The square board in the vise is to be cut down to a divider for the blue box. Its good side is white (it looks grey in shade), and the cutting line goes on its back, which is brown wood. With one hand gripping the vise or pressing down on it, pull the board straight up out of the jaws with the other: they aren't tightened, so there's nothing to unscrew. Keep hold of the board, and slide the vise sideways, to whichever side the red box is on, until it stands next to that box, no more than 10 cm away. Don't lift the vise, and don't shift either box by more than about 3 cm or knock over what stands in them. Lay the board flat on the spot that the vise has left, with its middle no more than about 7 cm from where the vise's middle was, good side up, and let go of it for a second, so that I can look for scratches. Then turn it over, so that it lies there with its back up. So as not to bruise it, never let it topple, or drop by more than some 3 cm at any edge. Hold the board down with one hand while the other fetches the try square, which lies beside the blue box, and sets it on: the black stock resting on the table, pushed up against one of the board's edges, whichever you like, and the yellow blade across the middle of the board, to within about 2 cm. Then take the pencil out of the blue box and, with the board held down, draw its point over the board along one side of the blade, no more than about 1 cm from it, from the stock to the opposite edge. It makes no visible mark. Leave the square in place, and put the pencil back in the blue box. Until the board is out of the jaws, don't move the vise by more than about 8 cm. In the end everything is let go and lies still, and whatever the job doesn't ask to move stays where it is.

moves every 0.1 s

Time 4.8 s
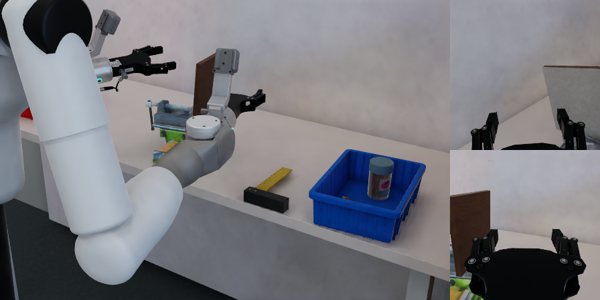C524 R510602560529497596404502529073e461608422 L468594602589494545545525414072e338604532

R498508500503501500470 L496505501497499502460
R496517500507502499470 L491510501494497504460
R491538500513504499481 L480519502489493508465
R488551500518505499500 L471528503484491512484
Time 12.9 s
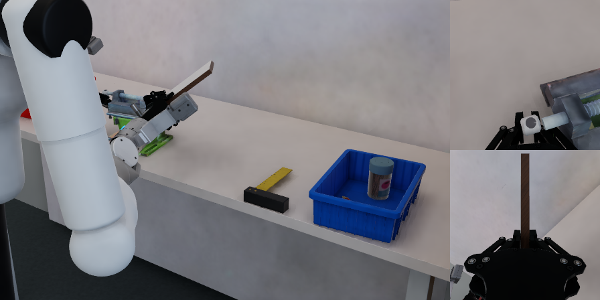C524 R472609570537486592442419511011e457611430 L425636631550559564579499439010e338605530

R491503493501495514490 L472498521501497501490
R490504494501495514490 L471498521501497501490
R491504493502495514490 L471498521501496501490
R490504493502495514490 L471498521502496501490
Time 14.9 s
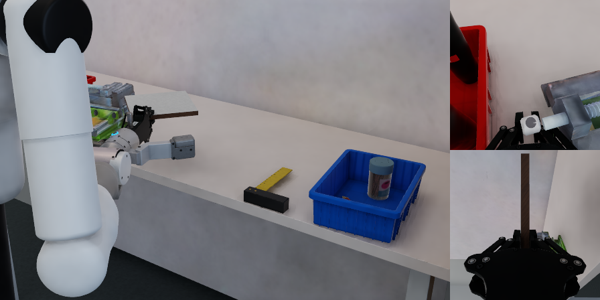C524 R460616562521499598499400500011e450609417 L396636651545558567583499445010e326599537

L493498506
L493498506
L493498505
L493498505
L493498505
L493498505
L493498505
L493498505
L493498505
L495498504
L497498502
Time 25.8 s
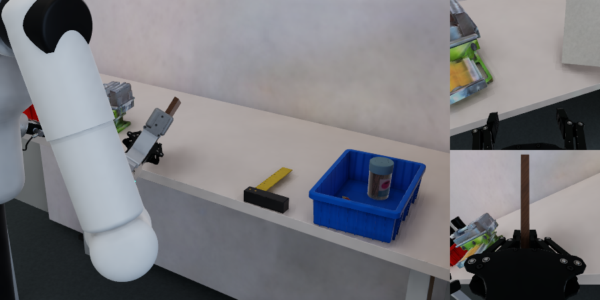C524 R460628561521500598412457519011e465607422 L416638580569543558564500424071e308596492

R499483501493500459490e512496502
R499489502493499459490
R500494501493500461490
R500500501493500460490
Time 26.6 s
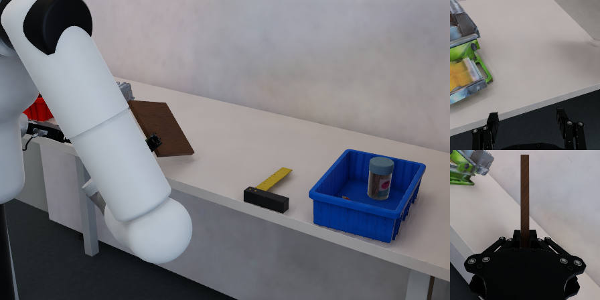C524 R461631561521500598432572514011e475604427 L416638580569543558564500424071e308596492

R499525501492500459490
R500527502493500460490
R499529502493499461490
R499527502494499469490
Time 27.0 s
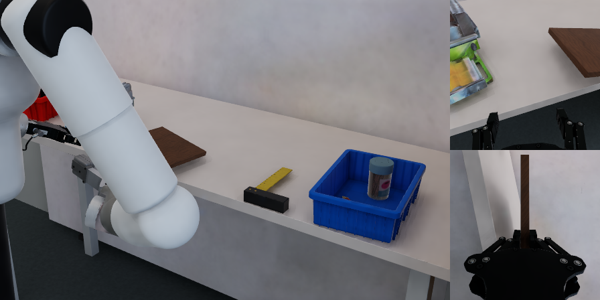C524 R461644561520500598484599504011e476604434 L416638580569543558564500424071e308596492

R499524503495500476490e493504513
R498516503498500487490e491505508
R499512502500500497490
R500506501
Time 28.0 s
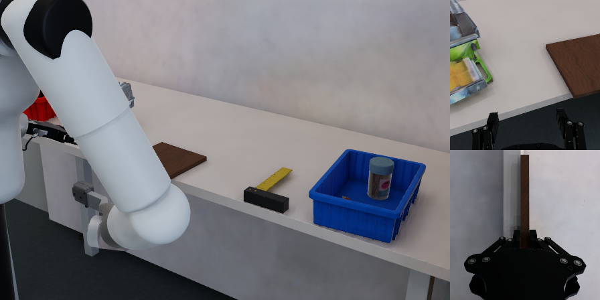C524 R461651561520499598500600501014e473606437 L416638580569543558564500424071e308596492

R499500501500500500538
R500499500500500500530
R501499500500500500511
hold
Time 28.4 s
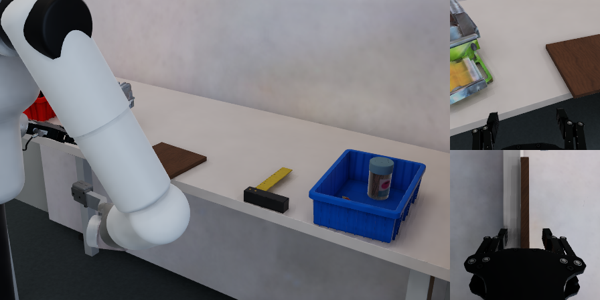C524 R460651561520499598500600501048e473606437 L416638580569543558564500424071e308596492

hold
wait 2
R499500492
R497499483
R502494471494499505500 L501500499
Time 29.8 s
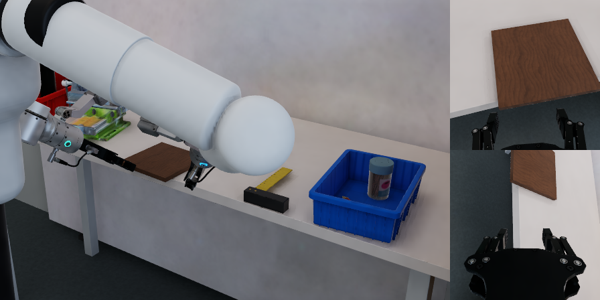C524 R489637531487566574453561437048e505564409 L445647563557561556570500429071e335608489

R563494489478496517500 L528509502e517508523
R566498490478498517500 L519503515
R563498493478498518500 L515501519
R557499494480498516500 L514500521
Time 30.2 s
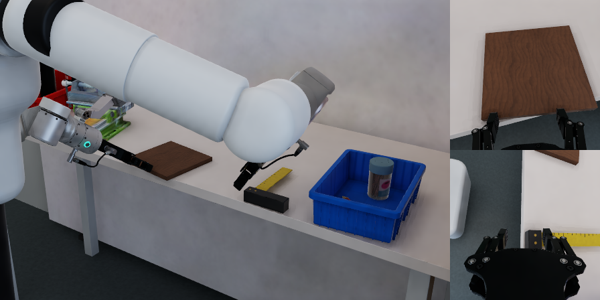C524 R513637524463581546446521419048e508564421 L453649568557561556570500428071e342610497

R550498497483499515500 L513501522e511503528
R533500499489499510500 L513501522e509502531
R521500502494500506500 L512500524
R508501500496500503500 L510500517
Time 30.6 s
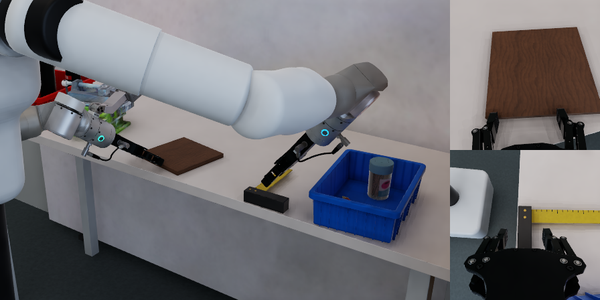C524 R525636523451580534445501416048e511565438 L458649576557560556570500428071e346611506

R507502497497500499500 L507501512
L499497503e496499511
R499502500e503491501 L493493496e488499508
R498502500e503489501 L492481499
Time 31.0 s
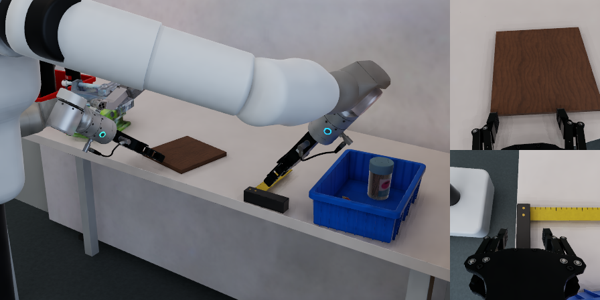C524 R525636523451580533445500416048e512562439 L458647577557561555570500428071e346611510

R501503497 L493474502
R500501500 L495477505
L496485504
L498493503e496499507
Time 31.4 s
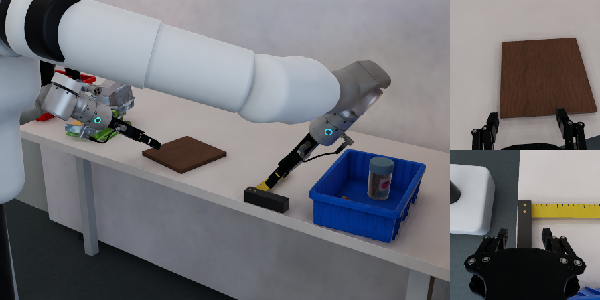C524 R526637523451581532445500416048e512561439 L456640578557561555570500428071e345611510

Re502492500 L499497502e497499507
Re502493500
R502500498
hold
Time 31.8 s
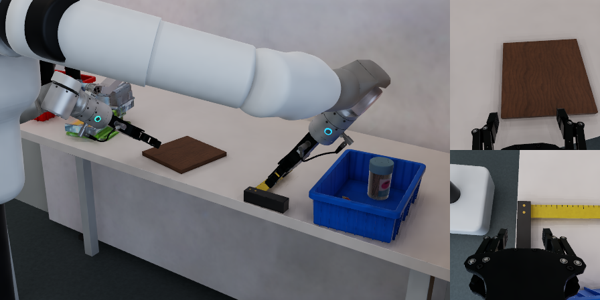C524 R526637523451581532446501416048e512559440 L456639578557561556570500428071e345610512

hold
hold
hold
hold
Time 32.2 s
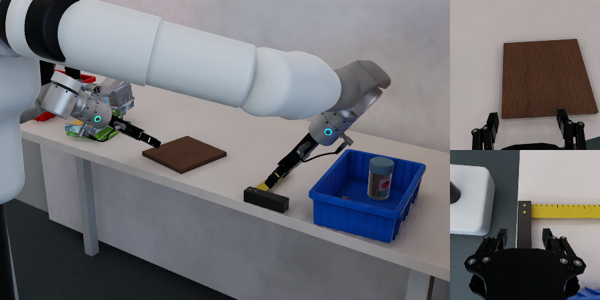C524 R526637523451581532445500416048e512559440 L456639578557561556570500429071e345610512

hold
hold
R499501501 L501501502500504502460
L503501504499508503460
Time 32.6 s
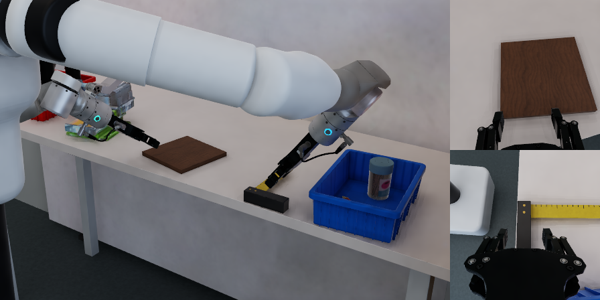C524 R526637523451581533445501416048e512559440 L457639578558562553567501426049e344610515

R498503501 L507501510499516506460
R497505501 L509503514498523509460
R495508502e501495503 L508501520499526510471
R495509502e501494504 L509500522499527511489
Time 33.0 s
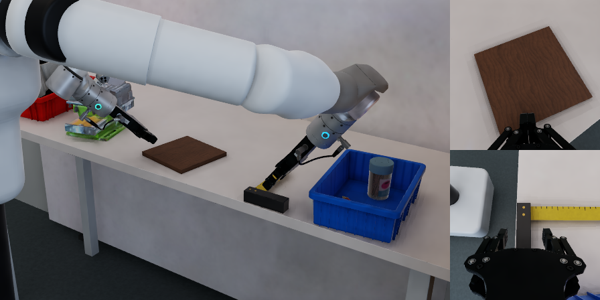C524 R524639524451580533445501416048e513559441 L461641581565571528536503407000e343602537

R496510502 L509501523499528512500
R495510503 L510501524499529512500
R493511504 L509503527500527511500
R494513503 L510504528500525510500
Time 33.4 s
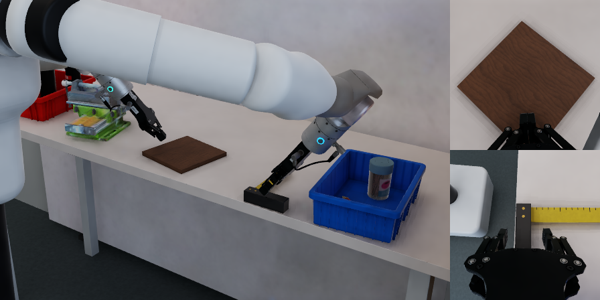C524 R523643525451581533445501416048e512559442 L465643587559581497494501400000e351584561

R494512502 L509508524500517508500
R495511502 L509509521501509505500
R495509502e500497505 L509514515500504503500
R496508502e501496505 L509517514
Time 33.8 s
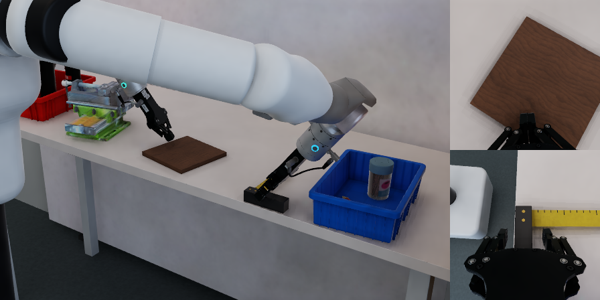C524 R521646526451581533445501416048e512560444 L469647595553584490481501402000e363575565

R498506500 L505516507
R498504501 L500513502
R498503501 L499509500
R498503501 L497510499
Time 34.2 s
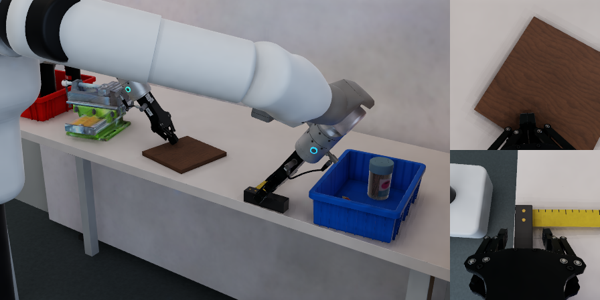C524 R520648526451581533445501416048e512559445 L471649596554584490481501402000e367575564

R498503501 L496510499
R499502500 L496510499
L495510499
L494510498
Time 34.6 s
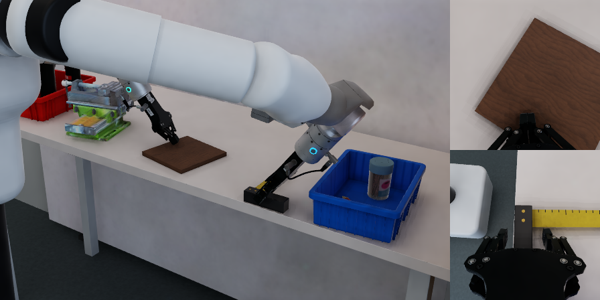C524 R520648527451581533445501416048e512560445 L472649596554583490481501402000e367575564

L494510498
L494510498
L494510498
L494510498
L494510498
L494510498
L494510498
L494510498
L494510498
R500500500500500500460 L494510498
R500500500500500500460 L494510498
R500500500500500500465 L494510498
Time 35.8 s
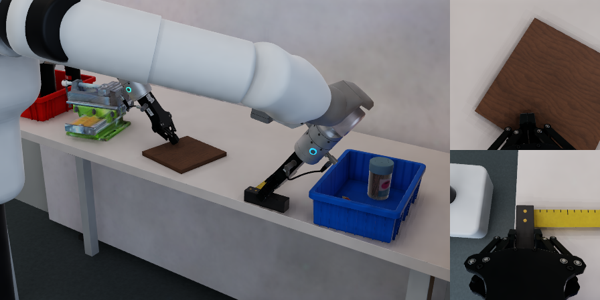C524 R520648526451581532445500416024e512560445 L472649596554584490481501402000e367575564

R500500500500500500477 L494510498
R500500500500500500477 L494510498
R500500500500500500477 L494510498
R500494500 L494510498
R500489500 L494510498
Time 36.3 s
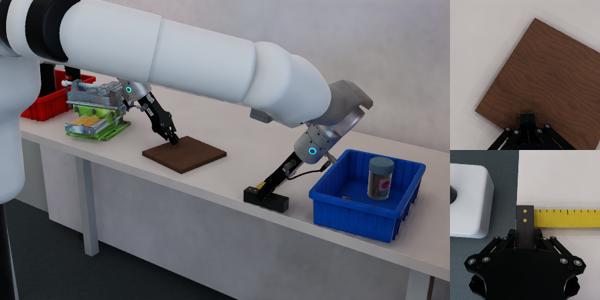C524 R520647526451581532446500416024e512559444 L472649596554584490481501402000e367575564

R495479505501501500490 L494510498
R489472510 L494510498
R471479524502503500490 L494510498
R457489534502506500490 L494510498
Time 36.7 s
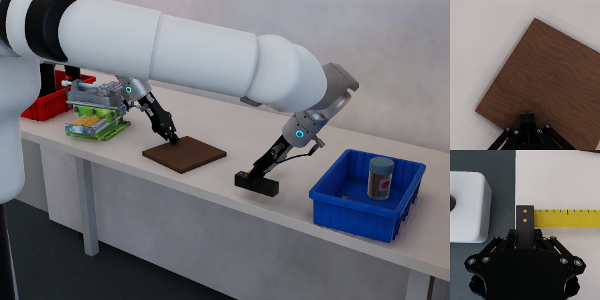C524 R512641532453581534441500419024e513556442 L472649596554584490481501402000e367575564

R446495536501505501490 L494510498
R446496536501504500490 L494510498
R444496537501504500490 L494510498
R444496537501504501490 L494510498
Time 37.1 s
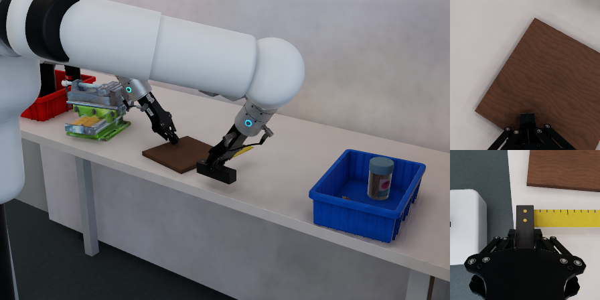C524 R491641547457582538434500425024e512558447 L472649596554583490481501402000e367575564

R444496536501504501490 L494510498
R445497536501505501490 L494510498
R451499532501504501490 L494510498
R457502528501502501490 L494510498
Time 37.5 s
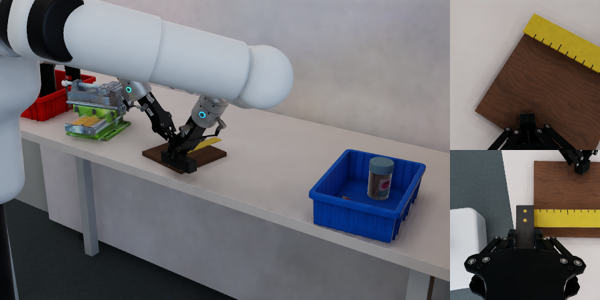C524 R471642560459581541429500429024e508563457 L472649596554583490481501402000e367575564

R469506521 L494510498
R477508516e489514514 L494510498
R488506511e492511508 L494510498
R491502508 L494510498
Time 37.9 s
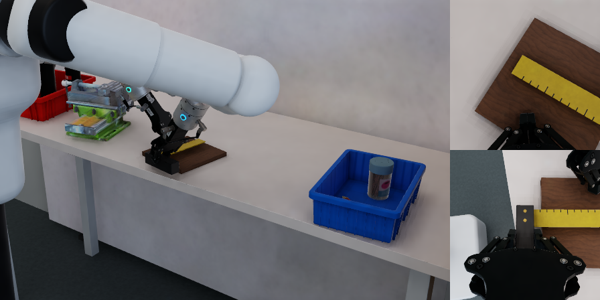C524 R463645565459581541429500429024e505567463 L472649596554583490481501402000e367575564

R498499505 L494510498
R500498503 L494510498
R501497502 L494510498
R500497502 L494510498
R500497502 L494510498
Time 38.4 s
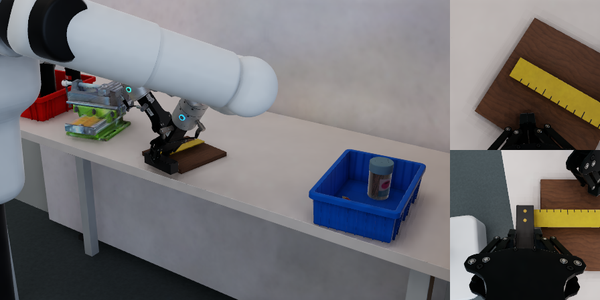C524 R462645566459581541429500429024e504568464 L472649596554583490481501402000e367575564

R500498502 L494510498
L494510498
L494510498
L494510498
L494510498
L494510498
L494510498
L494510498
R500501500 L494510498
R501503500 L494510498
R502508500 L494510498
R502512500500501499490 L494510498
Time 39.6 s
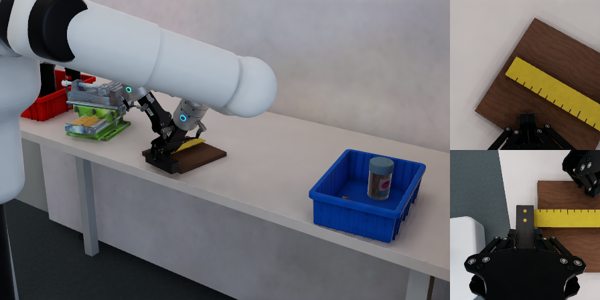C524 R463646567459581543429501430024e504568464 L472649596554583490481501402000e367575564

R503511501 L494510498
R504507502 L494510498
R504504502 L494510498
R504503502 L494510498
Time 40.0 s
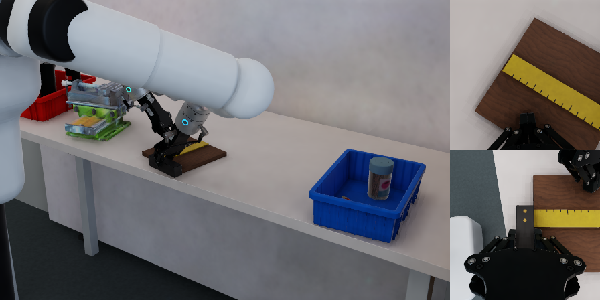C524 R464648568460581543428501430024e503569465 L472649596554583490481501402000e367575564

R503501502 L494510498
R502501501 L494510498
R502501501 L494510498
R502501500 L494510498
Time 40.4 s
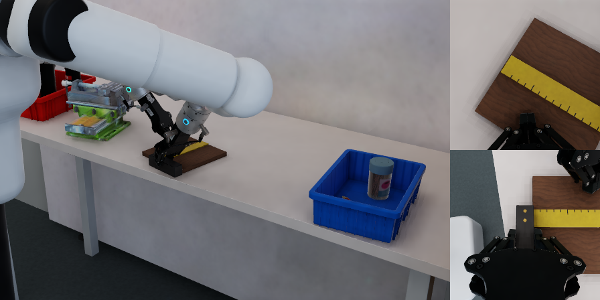C524 R464648569459581542429501430024e503569466 L472649596554583491481501402000e367575564

R503501500 L494510498
R503501500 L494510498
R503501500 L494510498
R503501500 L494510498
R502501500 L494510498
R502501500 L494510498
R502501500 L494510498
R502501500 L494510498
R502501500 L494510498
L494510498
L494510498
L494510498
L494510498
R502501500500500500514 L494510498
R502501500500500500510 L494510498
R501501499500500500508 L494510498
R497500498 L494510498
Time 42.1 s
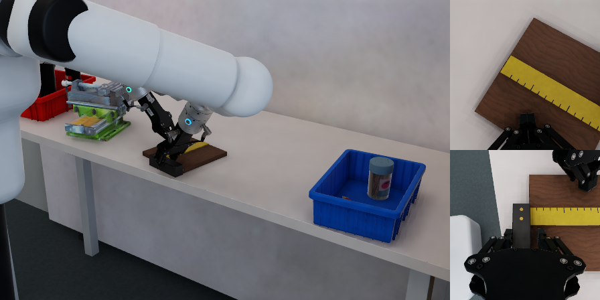C524 R466648569460581543428502430033e503569466 L472649597554583491481502402000e367575564

R497500498 L494510498
R496500498 L494510498
R497488497 L494510498
R499476497 L494510498
R506463498 L494510498
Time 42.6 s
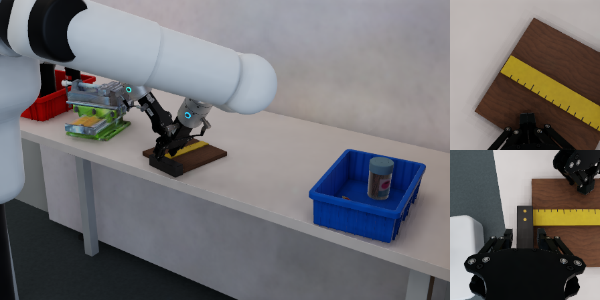C524 R466643568459581542429501430033e505566463 L472649597554583491481502402000e367575564

R510458495501501500500 L494510498
R531465486501506498500 L494510498
R547474478500509497500 L494510498
R563480471499511496500 L494510498
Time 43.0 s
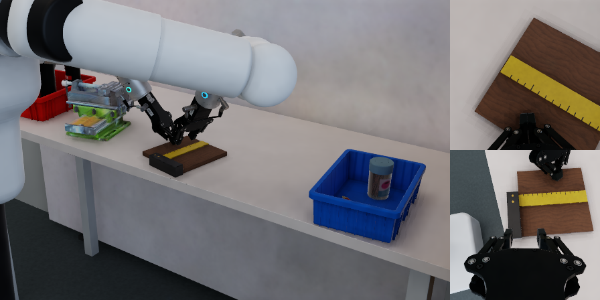C524 R477632562465582545423502436033e510560455 L472649597554583491481502402000e367575564

R566479469500512496500 L494510498
R570481467500513496500e508490456 L494510498
R569482468500512496500e504492460 L494510498
R567487468500511497500 L494510498
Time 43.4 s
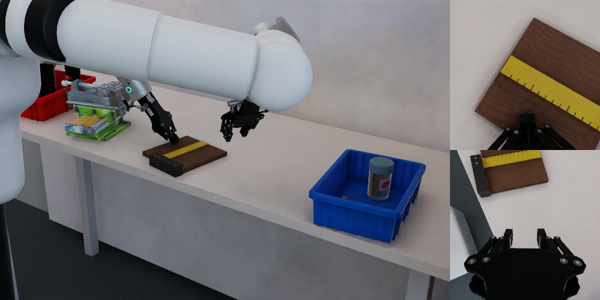C524 R509623547479584550413507451033e513555436 L472649597554583491481502402000e367575564

R567491468500510497500 L494510498
R567495468499509497500 L494510498
R566497469499508497500 L494510498
R566501469500507498500 L494510498
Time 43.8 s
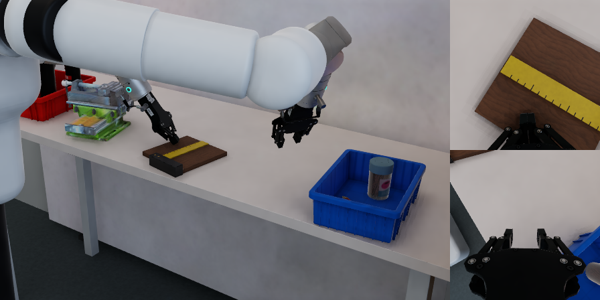C524 R536622534488585551408510462033e513551428 L472649597554583491481502402000e367575564

R566504469500507498500 L494510498
R563508469499507498500 L494510498
R559510471499506498500 L494510498
R545515478500503499500 L494510498
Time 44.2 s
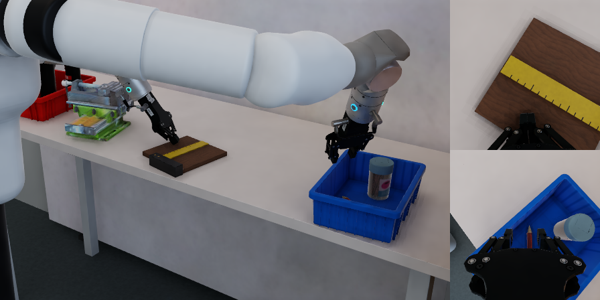C524 R561625522495586552406513469033e513551427 L472649597554583491481502402000e367575564

R532519485e499513514 L494510498
R518518491e499512512 L494510498
R510511496 L494510498
R503505499 L494510498
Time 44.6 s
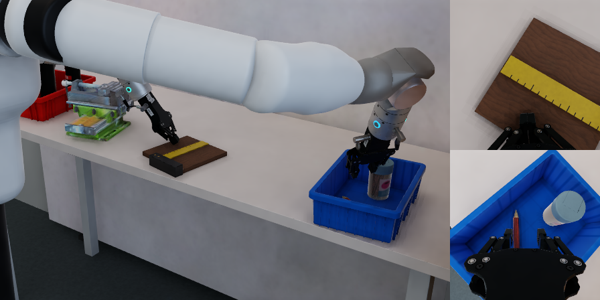C524 R569631518496586552406513470033e513555431 L472649597554583491481502402000e367575564

R500502500 L494510498
R498501501 L494510498
R498500501 L494510498
R498500501 L494510498
R498500501 L494510498
L494510498
L494510498
L494510498
L494510498
L494510498
L494510498
L494510498
R500506501500501500494 L494510498
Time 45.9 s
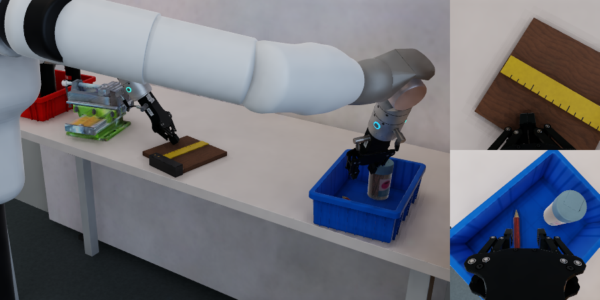C524 R568631518495586552406513470032e513555432 L472649597554583491481502402000e367575564

R500511502500501500494 L494510498
R500523502 L494510498
R500532503 L494510498
R498536502 L494510498
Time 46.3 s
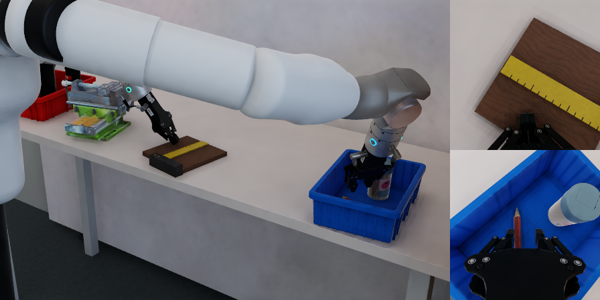C524 R568641519495585552406513470028e513559435 L472649597554583491481502402000e367575564

R499534503499502500500 L494510498
R500525501 L494510498
R500517500 L494510498
R502510499 L494510498
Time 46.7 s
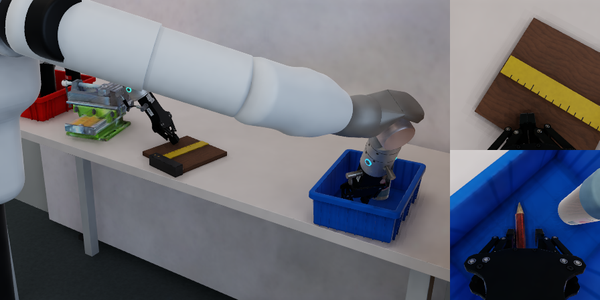C524 R567649520496586552405513471028e511563440 L472649597554583491481502402000e367575564

R501506500 L494510498
R500505499 L494510498
R500505498 L494510498
R499505498 L494510498
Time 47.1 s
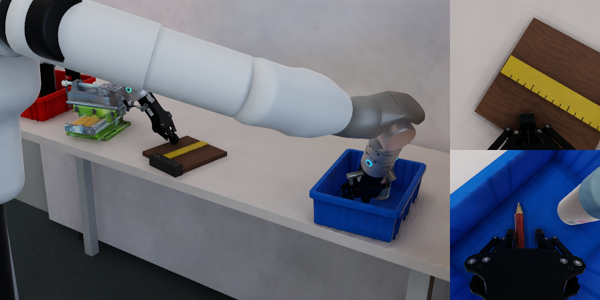C524 R568650521496585552405513472027e511563440 L472649597554583491481502402000e367575564

R499505497 L494510498
R499505497 L494510498
R499505497 L494510498
R499505497 L494510498
R499505497 L494510498
R499505497 L494510498
R499505497 L494510498
R499505497 L494510498
R499505497 L494510498
R499505497 L494510498
R499505497499500500473 L494510498
R499505497499500500473 L494510498
R501503498499500500486 L494510498
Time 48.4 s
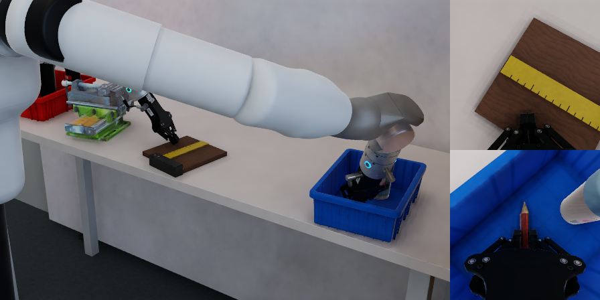C524 R567650520496585552405513471011e511563440 L472649597554583491481502402000e367575564

R501502499499500500490 L494510498
R501502498499500500490 L494510498
R500502498499500500490 L494510498
R500496498 L494510498
